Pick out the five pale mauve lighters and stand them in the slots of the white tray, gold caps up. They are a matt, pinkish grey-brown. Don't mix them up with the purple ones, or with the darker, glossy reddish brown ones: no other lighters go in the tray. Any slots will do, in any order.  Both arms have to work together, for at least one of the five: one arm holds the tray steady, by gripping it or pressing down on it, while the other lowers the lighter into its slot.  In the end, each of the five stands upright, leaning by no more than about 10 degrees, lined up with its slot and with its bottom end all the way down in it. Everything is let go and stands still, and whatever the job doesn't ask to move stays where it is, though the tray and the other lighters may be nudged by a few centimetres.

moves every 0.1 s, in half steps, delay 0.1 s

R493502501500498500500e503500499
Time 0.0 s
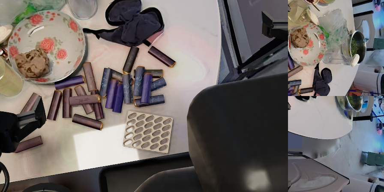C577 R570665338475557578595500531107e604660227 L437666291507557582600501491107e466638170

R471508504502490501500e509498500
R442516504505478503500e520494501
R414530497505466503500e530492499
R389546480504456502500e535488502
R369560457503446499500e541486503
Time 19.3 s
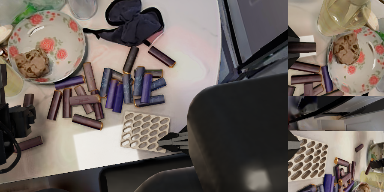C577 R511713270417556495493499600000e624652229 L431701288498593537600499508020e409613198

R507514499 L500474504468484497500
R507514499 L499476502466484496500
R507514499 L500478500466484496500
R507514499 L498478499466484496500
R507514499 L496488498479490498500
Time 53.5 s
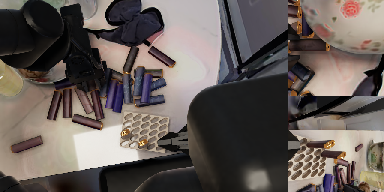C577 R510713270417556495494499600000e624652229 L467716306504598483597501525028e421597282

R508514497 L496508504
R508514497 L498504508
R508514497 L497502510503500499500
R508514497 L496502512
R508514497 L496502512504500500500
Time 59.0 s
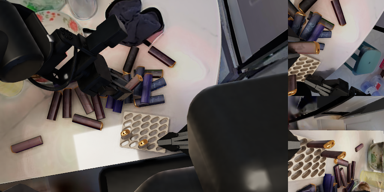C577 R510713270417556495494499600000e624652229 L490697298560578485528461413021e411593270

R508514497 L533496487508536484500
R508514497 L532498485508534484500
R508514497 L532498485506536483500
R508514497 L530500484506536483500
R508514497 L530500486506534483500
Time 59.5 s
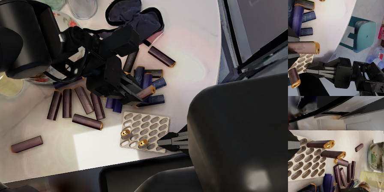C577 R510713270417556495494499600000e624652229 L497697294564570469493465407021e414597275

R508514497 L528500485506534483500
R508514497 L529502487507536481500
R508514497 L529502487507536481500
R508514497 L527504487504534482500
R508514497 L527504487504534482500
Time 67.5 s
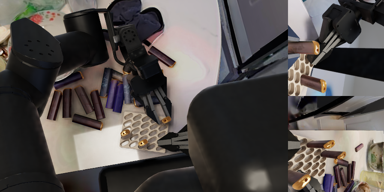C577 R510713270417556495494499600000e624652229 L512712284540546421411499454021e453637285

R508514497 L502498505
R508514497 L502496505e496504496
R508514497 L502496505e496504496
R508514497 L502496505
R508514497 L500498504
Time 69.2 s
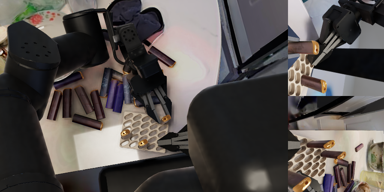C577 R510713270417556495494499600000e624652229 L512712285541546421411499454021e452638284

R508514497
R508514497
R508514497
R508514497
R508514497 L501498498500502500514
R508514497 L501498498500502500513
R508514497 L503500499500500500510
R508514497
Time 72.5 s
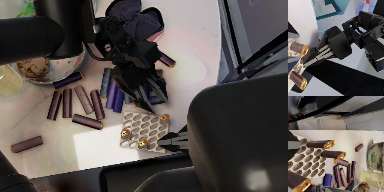C577 R510713270417556495494499600000e624652229 L508698290554560441435485425033e427613283

R508514497 L480488504499466520500
R508514497 L480492504497466519500
R508514497 L480492504498466517500
R508514497 L479496503498466517500
R508514497 L479496503496464518500
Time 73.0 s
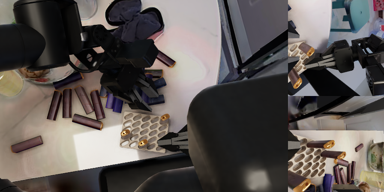C577 R510713270417556495494499600000e624652229 L504697291559569458465475410033e417605277

R508514497 L477496502494464517500
R508514497 L476496504495466515500
R508514497 L476500504495466515500
R508514497 L476500504494464517500
R508514497 L476500504494464517500
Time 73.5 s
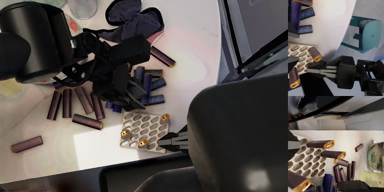C577 R510713270417556495494499600000e624652229 L498698292558577473499468405033e412600271

R508514497 L477498506495464515500
R508514497 L474500507493464514500
R508514497 L474502507493466514500
R508514497 L474502507493464514500
R508514497 L472502506491464513500
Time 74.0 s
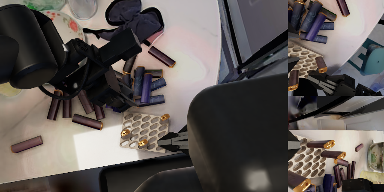C577 R510713270417556495494499600000e624652229 L492699293552584486534465413033e409598266

R508514497 L471502508491464513500
R508514497 L470502510491464513500
R508514497 L470504510489464513500
R508514497 L469506509489464513500
R508514497 L469506509488464514500
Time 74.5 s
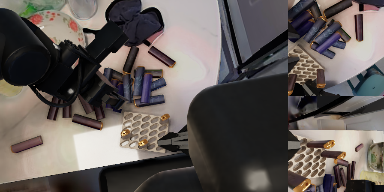C577 R510713270417556495494499600000e624652229 L485700295544589494563464432033e407598263

R508514497 L469506509488464514500
R508514497 L468506511488464514500
R508514497 L467508508487464513500
R508514497 L469508509487464513500
R508514497 L469508509487464513500
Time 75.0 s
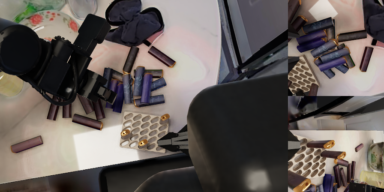C577 R510713270417556495494499600000e624652229 L478701297534594496585468459033e407598263

R508514497 L470508507485464513500
R508514497 L470508507485464513500
R508514497 L470508510485466513500
R508514497 L473508509483468512500
R508514497 L473508509482468513500
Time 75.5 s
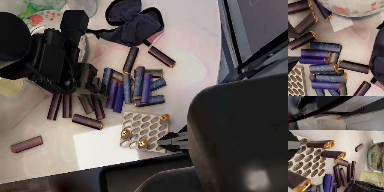C577 R510713270417556495494499600000e624652229 L470703298524597491596475491033e407598263

R508514497 L473508509482466513500
R508514497 L475508510482466513500
R508514497 L475508510480468513500
R508514497 L478508509481470511500
R508514497 L480510508482474509500
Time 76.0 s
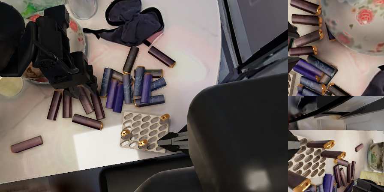C577 R510713270417556495494499600000e624652229 L464704300517596480597487523033e409599266

R508514497 L486508506486480506500
R508514497 L488508505490486506500
R508514497 L491508504491488504500
R508514497 L492510503491488504500e504516502
R508514497 L492510503491486504500e503518499
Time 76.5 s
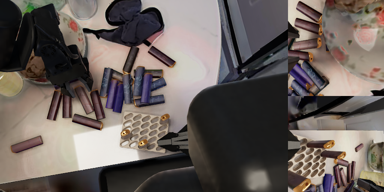C577 R510713270417556495494499600000e624652229 L461706301515595472593496537033e411600269

R508514497 L496508504492486503500
R508514497 L494506504494490504500
R508514497 L498504504
R508514497
R508514497
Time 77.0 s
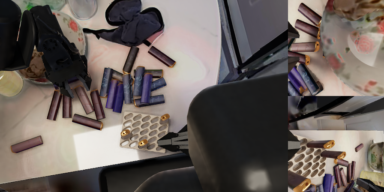C577 R510713270417556495494499600000e624652229 L460707301515594468590501544033e412602270

R508514497
R508514497
R508514497
R508514497
R508514497
R508514497
R508514497
R508514497
R508514497
R508514497
R508514497 L498516499500498500494
R508514497 L499528497502496501494
R508514497 L498528495502496501495
R508514497 L498522495
R508514497 L499520497
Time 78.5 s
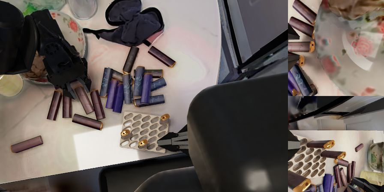C577 R510713270417556495494499600000e624652229 L460712301516594469588500547028e412604270

R508514497 L498518499e502522496
R508514497 L499516497e501522494
R508514497 L499514497
R508514497 L495508497
R508514497 L498506499
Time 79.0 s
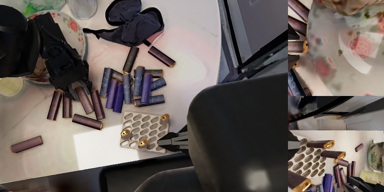C577 R510713270417556495494499600000e624652229 L460716301516594469588501547028e413608270

R508514497 L500508500
R508514497 L500510500
R508514497 L498508499e499516493
R508514497 L499504497e498514490
R508514497
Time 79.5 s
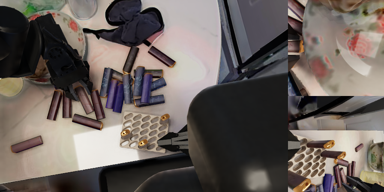C577 R510713270417556495494499600000e624652229 L460717301516594469589500546028e414609270

R508514497 L495500497
R508514497 L495500497
R508514497 L495500497
R508514497
R508514497
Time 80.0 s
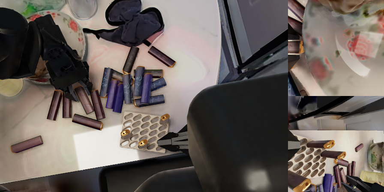C577 R510713270417556495494499600000e624652229 L460717301516594469588500547028e413610270

R508514497
R508514497
R508514497
R508514497
R508514497
R508514497
R508514497 L500500500500500500494
R508514497 L500500500500500500494
R508514497 L500500500500500500487
R508514497 L500500500500500500487
R508514497 L500500500500500500488
R508514497 L500500500500500500494
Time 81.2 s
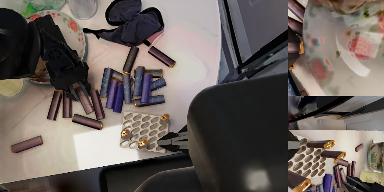C577 R510713270417556495494499600000e624652229 L460717301516594469589500547021e413610269

R508514497 L500500500500500500494
R508514497 L502476501505514494494
R508514497 L504450500510526489504
R508514497 L508450506513530484500
R508514497 L511462505513532482500
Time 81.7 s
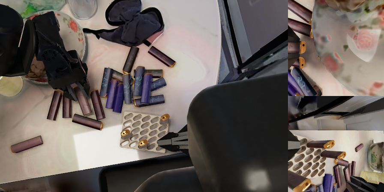C577 R510713270417556495494499600000e624652229 L460712300517594471594494535021e411607268

R508514497 L511472501513532484500
R508514497 L513474502514532485500
R508514497 L515476501514534485500
R508514497 L516478499513534484500
R508514497 L519480498511532483500
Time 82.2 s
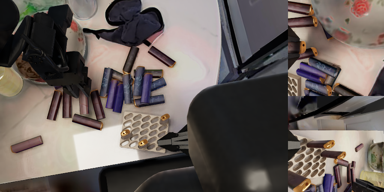C577 R510713270417556495494499600000e624652229 L463706299522594476598478503021e410604267

R508514497 L519480498511532483500
R508514497 L521480499513532482500
R508514497 L521480497512532481500
R508514497 L522480496512532481500
R508514497 L523482494511534483500
